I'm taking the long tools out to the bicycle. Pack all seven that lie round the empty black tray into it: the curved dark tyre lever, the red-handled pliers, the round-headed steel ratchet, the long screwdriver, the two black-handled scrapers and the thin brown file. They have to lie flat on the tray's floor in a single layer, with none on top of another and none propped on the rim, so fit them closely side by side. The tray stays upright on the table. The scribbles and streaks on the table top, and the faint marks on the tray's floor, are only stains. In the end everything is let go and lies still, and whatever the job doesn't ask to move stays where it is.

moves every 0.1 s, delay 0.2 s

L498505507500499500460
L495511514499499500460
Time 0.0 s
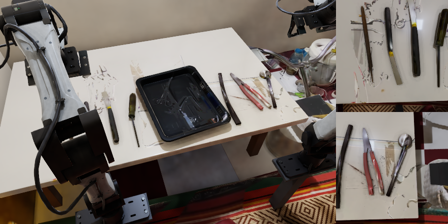C548 R608609428487586549597500525098 L433612378490589544597498525099

L489525532497497500465
L485537546495496499482
L483549554494494498492
L482555554494493498500
L486556544495493499500
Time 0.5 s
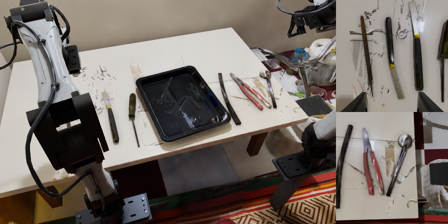C548 R608609428487586549597500525098 L428622393490590542596499527042

L489556533496494499500
L495555518497495499500
L498555508497497500500
L501552501497498500500
L502548499
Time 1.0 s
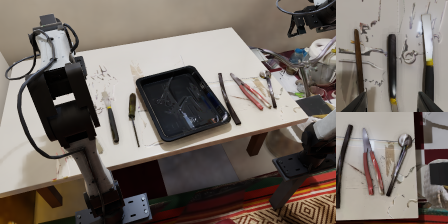C548 R608609428487586549597500525098 L424646407488591539595499532042

L502536499
L503527499
L502515500
L502508500
L502505501
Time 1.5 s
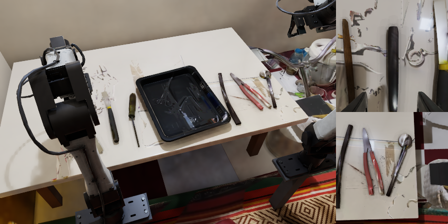C548 R608609428487586549597500525098 L424659407488592537594500533042

L501504501
L501504501
L501505501
L502504501
L501503500
hold
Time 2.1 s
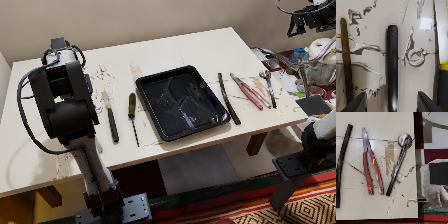C548 R608609428487586549597500525098 L424660407487592537594500533042

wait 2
L501507497
L502515494499500499500
L504531488497500498500
L505541486496500498500
L504546488496500498500
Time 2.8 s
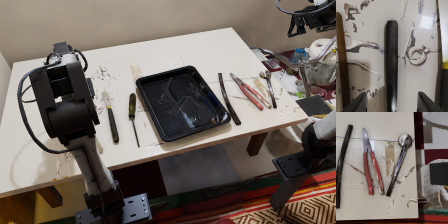C548 R608609428487586549597500525098 L425665406487592536594500533042

L502544493496500498500
L500532498497500499500
L499523500
L498515502
L499512502
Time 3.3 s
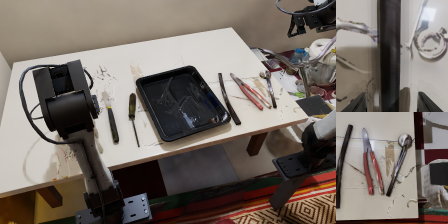C548 R608609428487586549597500525098 L426682403489594532594500533042

L499507500
L500503499
hold
hold
hold
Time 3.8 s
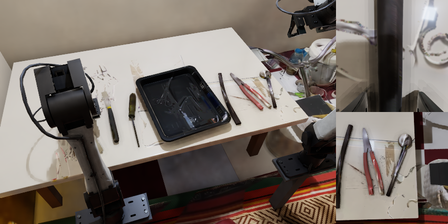C548 R608609428487586549597500525098 L425685403489594532594500533042

R500506509498503500460 L499500500500500500460
R501513518497507499460 L499500500500500500460
R503529540492515499463 L499500500500500499483
R503541556489522498480 L500500500500500499484
R505553561488525499491 L498491504501500500484
R506553559491526499500 L496483508
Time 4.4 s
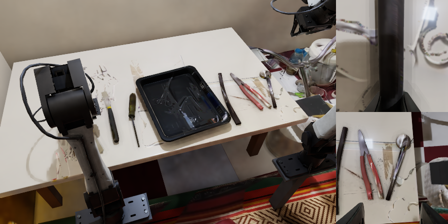C548 R608615436491589544598501519044 L425685403489594532594500533017

R506548541495522499500 L499464509
R504549527498517499500 L501446510
R503553512499510499500 L515438516506500502490
R502558503498506499500 L530433520509500503490
R502557499498504499500 L552444526509500503490
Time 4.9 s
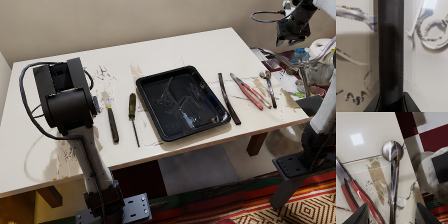C548 R609641455501594535600501493040 L428679401492597524594500533017

R501551498498503499500 L564459529508498502490
R501538498 L571472530507496502490
R500528499 L573478528507494501490
R500516501 L571483529506493501490
R500508502 L571488528504492501490
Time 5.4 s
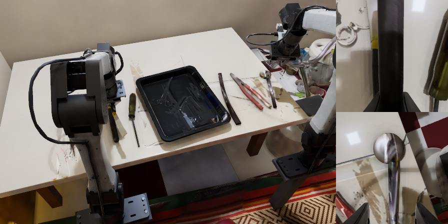C548 R609661454502595533600501491040 L457667410492595529596500527017

R500504502 L562492525504492501490
R500503502 L554492524505492500490
R500503502 L535496519505492500490
R500503502 L523499516505493500490
R500503502 L510497512504495501490
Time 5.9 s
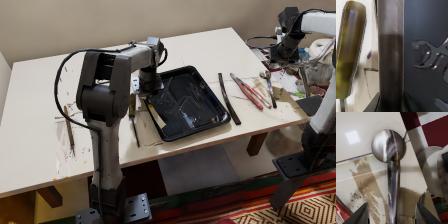C548 R609662454502595532600501491040 L483669417491595528596501528017

R500502501 L505492512505496501490
L502487512505497500490
L502486511505498500490
L502487511505499500490
L502488509504499501490
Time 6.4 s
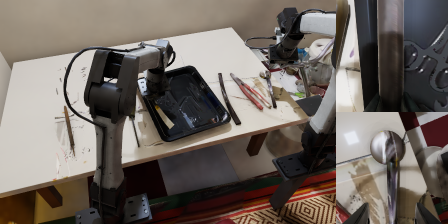C548 R609663454504595532599500490040 L486671418489595528594501533017

L501490507503500501490
L501494504
hold
hold
hold
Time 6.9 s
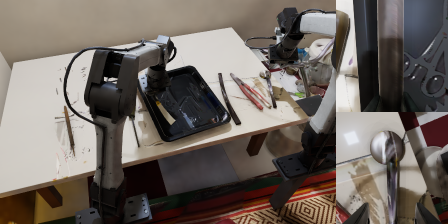C548 R609663454504595532599500490040 L487668420488594532594500534017

hold
hold
R500506500 L500506499
R500513500 L500511498
R501529496 L500521497
R501542492 L499532494
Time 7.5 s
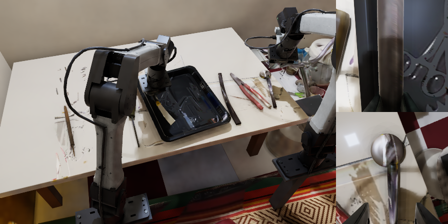C548 R609663455504594534599500490040 L487668421488594532594500534017

R501545491 L497535491497500501490
R501541493497499500500 L497532491496500501490
R501529496 L497525492497500501490
R501521497 L498520493
R501515498 L497519493
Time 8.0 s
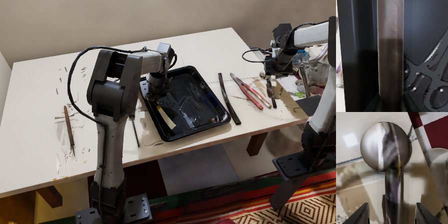C548 R609680455504594534599500490040 L488677422489594533594499533017

R500514499 L497519493
R500510498 L497516493
R501506497 L497513492
R501503497 L497510492
R501502497 L497509492
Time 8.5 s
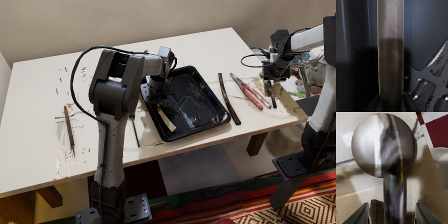C548 R609684455504594534599500490040 L488680422489594533594499533017

R501502497 L497509492
R501502497 L498507494
R500501498 L499503497
hold
hold
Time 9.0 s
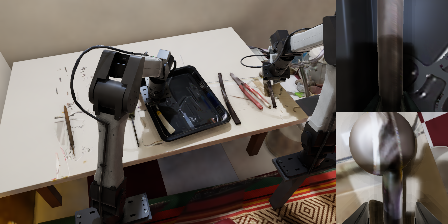C548 R609684455504594533599500490040 L487682420488594532594501533017

hold
hold
hold
R500500500500500500460 L500499500500500500514
R500500500500500500460 L500499500500500500507
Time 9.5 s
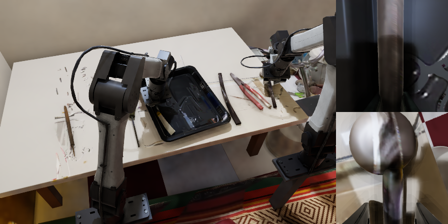C548 R609684455504594533600500490040 L487682420488594531594501533017

R500500500500500500486 L500499500500500500505
R500500500500500500485
R500500500500500500485
hold
hold
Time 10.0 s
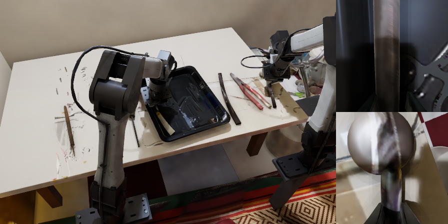C548 R610684455504594533600499490016 L487682420488594532594501533024

L500491503501500499500
L501482506
R499492504 L502473507
R499484508501500500490 L503466509503500499500
R499465509 L497461508505500498500
R499448510503501501490 L489457506506500498500
R493435511506499501490 L468447499507499498500
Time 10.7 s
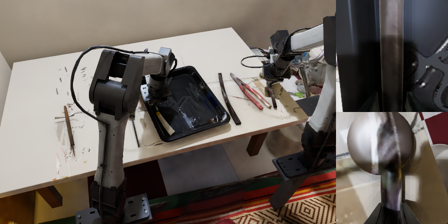C548 R610684453504596528600498490016 L487678419487595527594504533024

R486424514511498501490 L451439495507499498500
R466426517514495502490 L435445490507500499500
R449435518515492502490 L428460484506502499500
R431452514513490502490 L426481479503504500500
R424464509511489502490 L427493478502505500500
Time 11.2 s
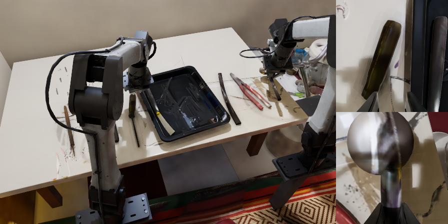C548 R601670450502597524600498499016 L464659416484593533592501540024

R422469508510490502490 L429496480503506500500
R422475509509491502490 L429495481503507499500
R423480508507492502490 L430494482504508499500
R422480508507492502490 L432493484505508500500
R422479508507491502490 L443493486505509500500
